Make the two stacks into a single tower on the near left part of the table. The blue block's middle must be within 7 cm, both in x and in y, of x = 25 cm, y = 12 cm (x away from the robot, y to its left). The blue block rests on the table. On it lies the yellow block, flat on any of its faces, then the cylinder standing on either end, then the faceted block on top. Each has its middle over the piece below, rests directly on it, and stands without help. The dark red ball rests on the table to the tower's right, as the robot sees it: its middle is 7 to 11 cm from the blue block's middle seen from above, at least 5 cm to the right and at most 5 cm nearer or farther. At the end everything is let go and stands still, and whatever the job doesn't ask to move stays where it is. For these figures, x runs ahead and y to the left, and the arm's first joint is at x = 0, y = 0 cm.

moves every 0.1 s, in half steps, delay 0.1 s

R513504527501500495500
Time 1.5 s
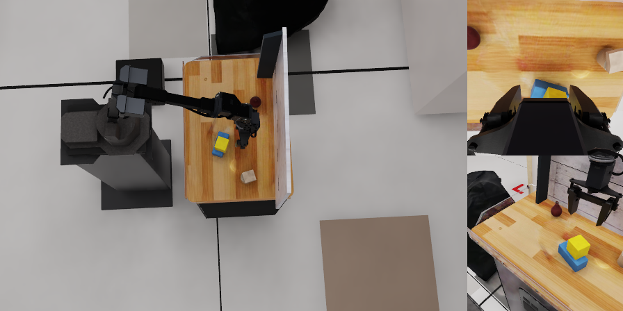C579 R504850335485599498491501600056

R529504555504498491500
R527504551502496492500
R524508562505494493500
R530504568506496490500
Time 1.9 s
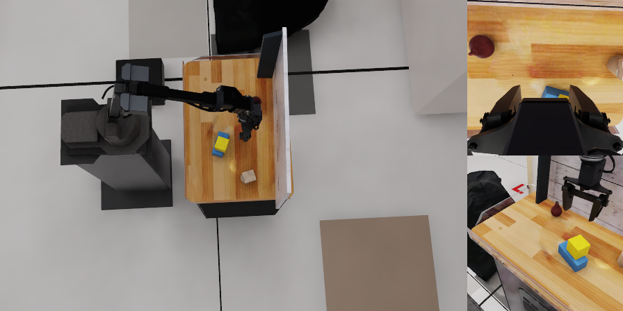C579 R507851341488599498491501600056

R531504570504496491500
R522504554503494494500
R517504546504496495500
R517502541504498495500
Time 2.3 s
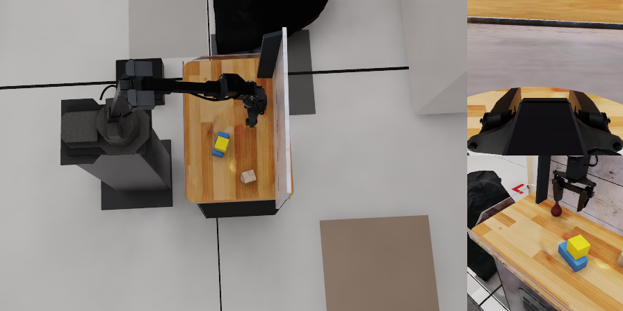C579 R511852350493600500491500600056

R517500538504496495500
R513500534504496495500
R512500530
R513498527
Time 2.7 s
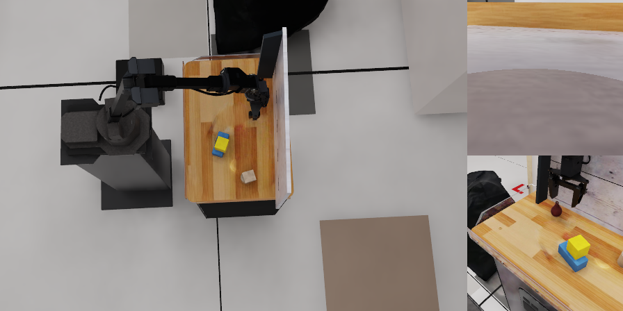C579 R513853355496600501490499599056

R510498526502498496500
R507500524
R509500525
R509500520502498496500
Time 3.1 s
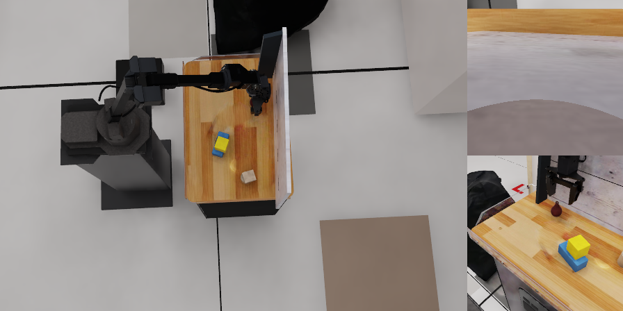C579 R514853358497600501490498600056

R506498515
R504496511
R502498508
R502498508
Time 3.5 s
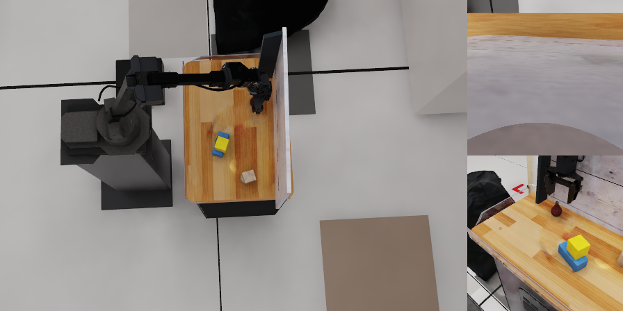C579 R515853360499600502490498599056

R502498508
R501498506
hold
hold
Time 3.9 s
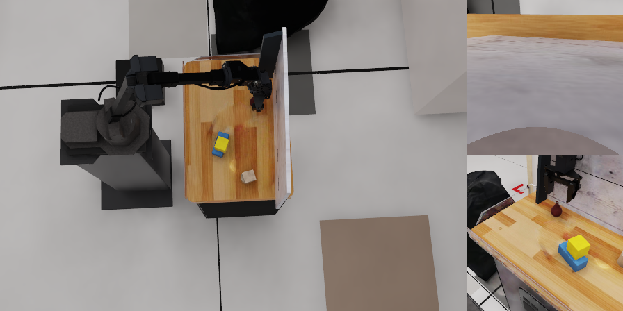C579 R515853361499600502489498599056

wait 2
R494522501499500503500
R489540501
R487540501500500504500
R487536498
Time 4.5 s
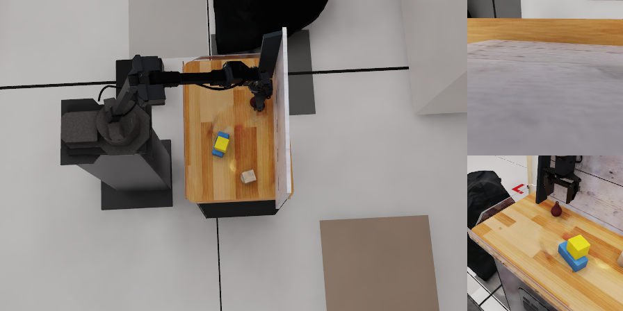C579 R516856361500600503489497599056

R492534498
R494532497
R494526497498500504500
R494522497
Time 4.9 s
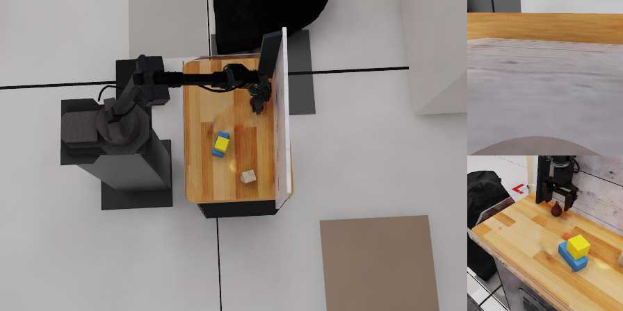C579 R515861362499600503489497599056

R494520497
R494522497
R493522495498498501500
R493518495
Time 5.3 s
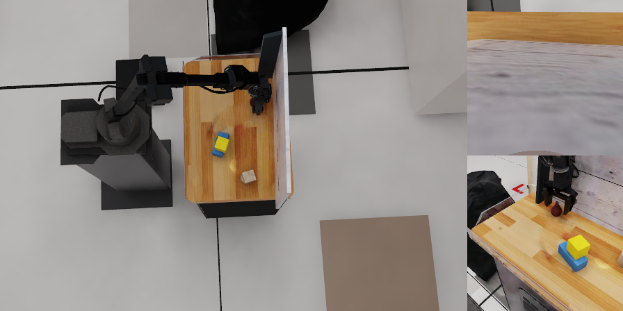C579 R516864362499600503489497599056

R493510495
R494506497
R494506497
R494506497
R495504496
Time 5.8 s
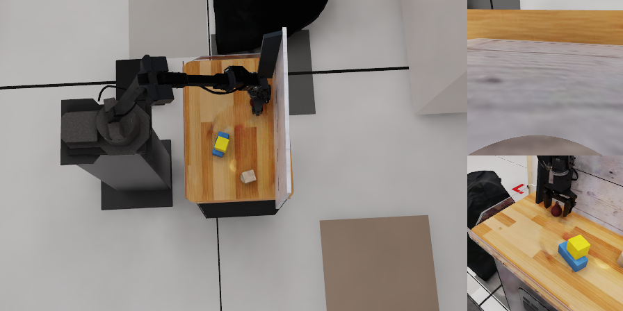C579 R515865362499600503489497599056

R496504498
hold
hold
hold
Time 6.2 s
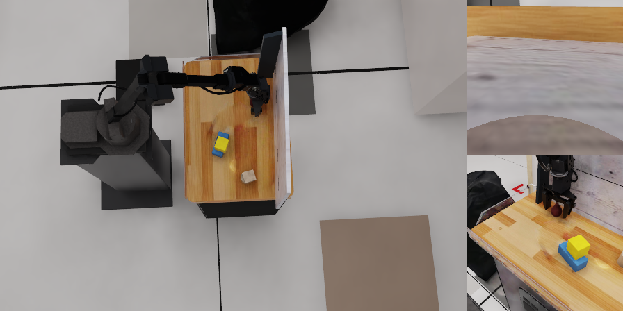C579 R515866361498600503489497599056

hold
R500500500500500500460
R499500498500500500460
R500500500500500500460
R500500500500500500470
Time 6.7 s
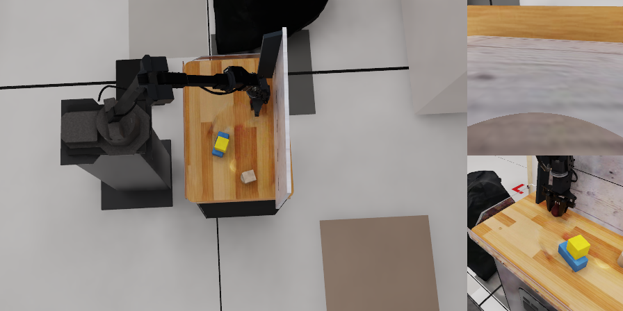C579 R515866361498600503489497599031

R500500500500500500470
R500500500500500500470
R504460502501500497490
R507418505502500496490
R507434505
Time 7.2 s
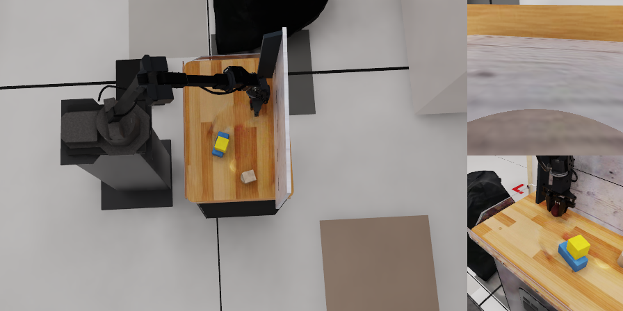C579 R514864361497600502490497599031

R512460505503500494490
R504486502
R502490503
R504490502
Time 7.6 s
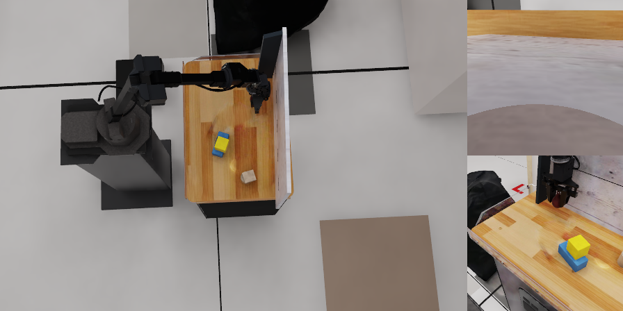C579 R515858361499600503490497599031

R501492502
R501494502
hold
R503496501
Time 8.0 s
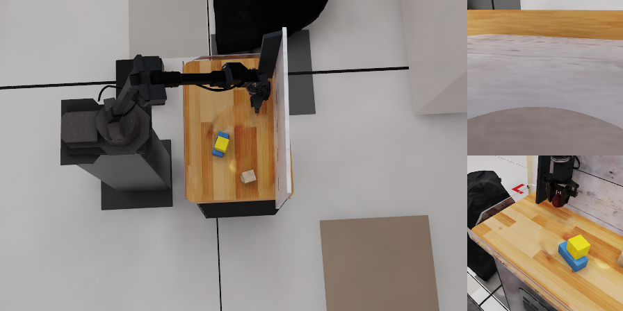C579 R515858361499600503490497599031

hold
hold
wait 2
R472504491
R445508476
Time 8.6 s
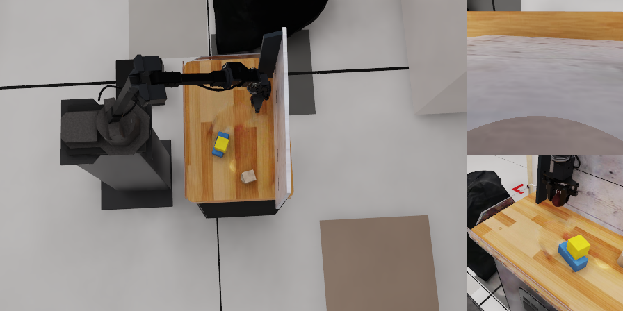C579 R514857361499600503490497599031

R441506474500502500490
R439504475
R434502478
R430500473
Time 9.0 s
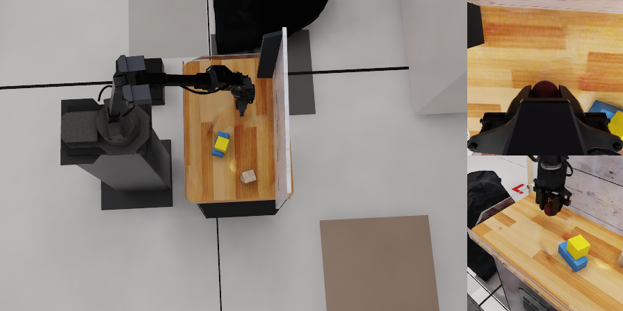C579 R503858359498600503489497599031

R451500479
R456506479
R456512479
R455514477
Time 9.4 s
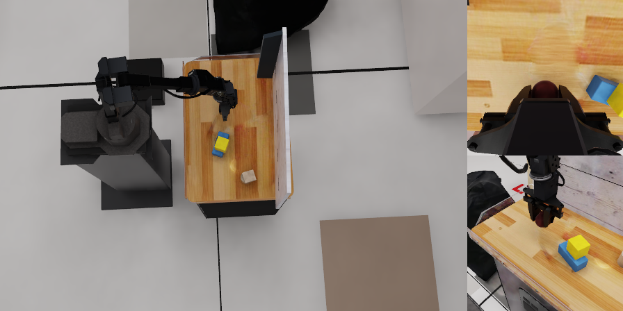C579 R492859356498600503489497599031

R467510482499500498490
R479508487
R488514491
R492520491
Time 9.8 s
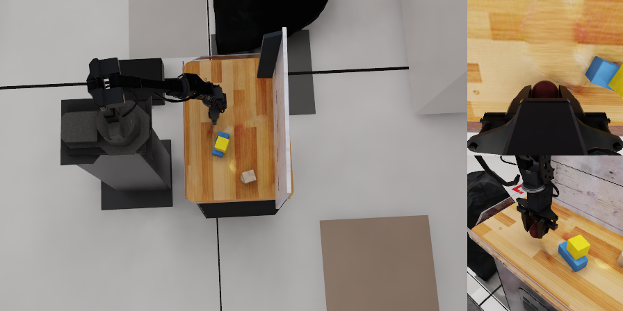C579 R487861354498600503489497599031

R492522491498502501490
R492522493
R492522493
R491522492
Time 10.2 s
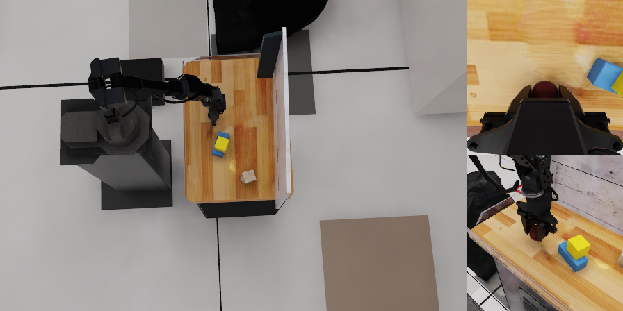C579 R486863354500600503489496599031

R492522493499502503490
R492518493
R493512492
R496508493
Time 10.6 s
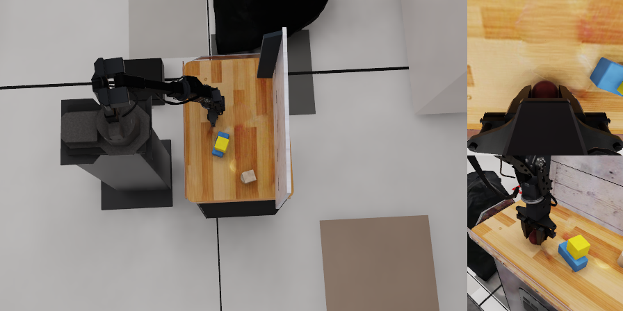C579 R486865354499600503488496599031

R496508493
R493506492
R496506493
R497506495
R498504497
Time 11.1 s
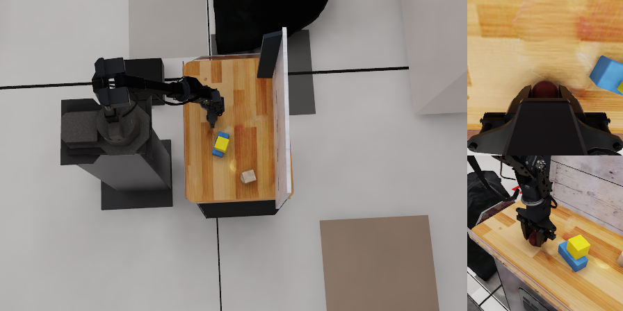C579 R485866353499600503489496599031

hold
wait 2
R500500500500500500514
R500500500498500501514
R499500498500500500512
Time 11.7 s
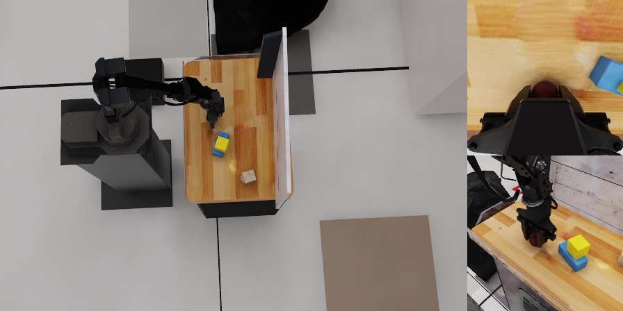C579 R485866353499600503489497599036

hold
hold
hold
hold
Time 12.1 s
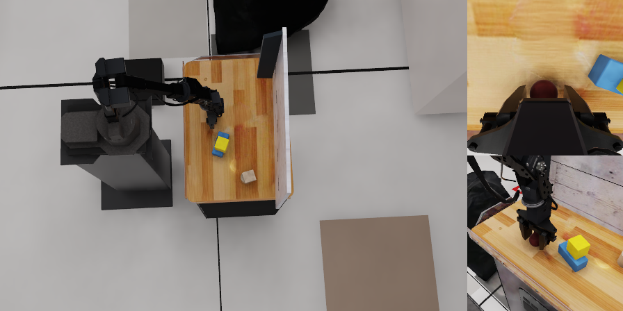C579 R485866353498600503490497599043

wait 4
R505470501502496499513
R510440501502490496513
R511444496501476495507
R516456496501466495500
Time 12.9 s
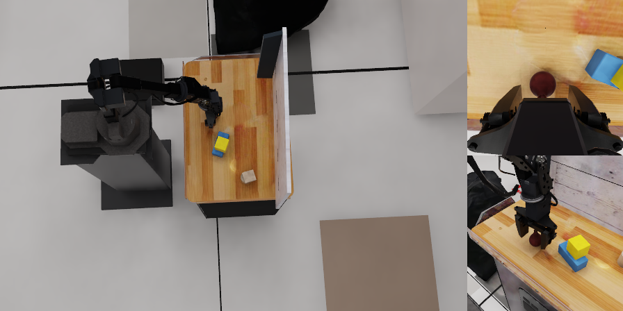C579 R484862352497600503483497598055

R511470491501464497500
R513472490501462497500
R514474488501464497500
R516476484501464497500
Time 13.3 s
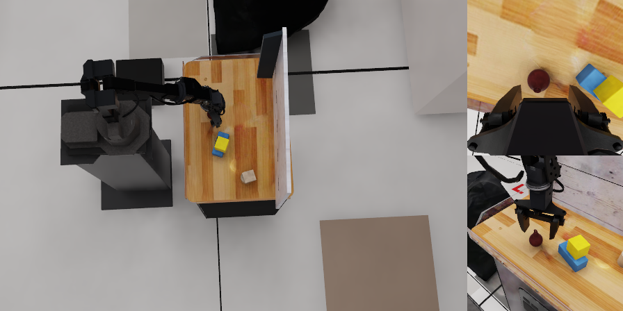C579 R485857351497600502456497590055

R515482482500464500500
R515488482501464502500
R514490480501464502500
R514490480500464500500
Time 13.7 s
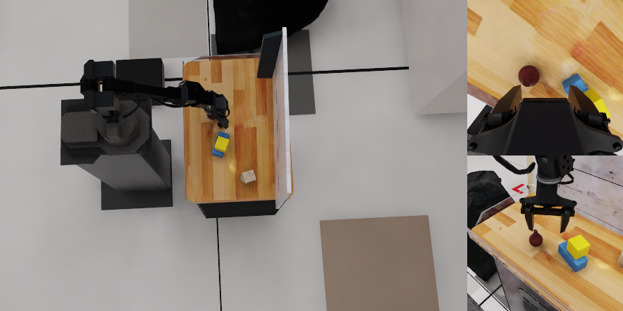C579 R487854348498600501432498573055

R516490479500464500500
R516492479501464502500
R515492482501468502500
R512494484502474499500
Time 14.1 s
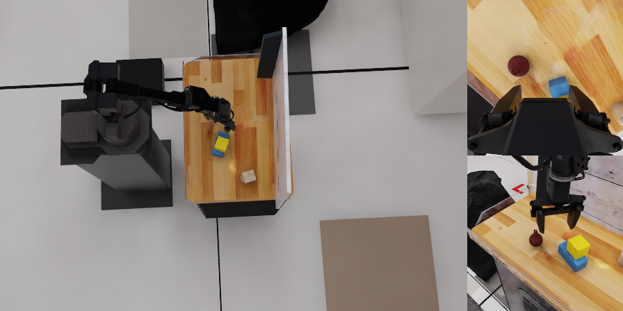C579 R489853344497600499415498552055

R509494488502476499500
R510494490501478502500
R512492489501478502500
R512494489500476500500
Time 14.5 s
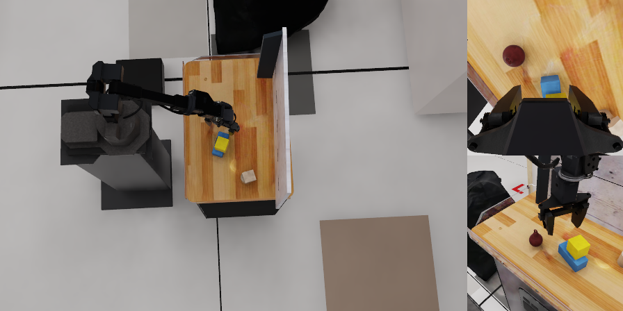C579 R490853341497600499407498536055

R508494491502484499500
R505496497
hold
R501496502
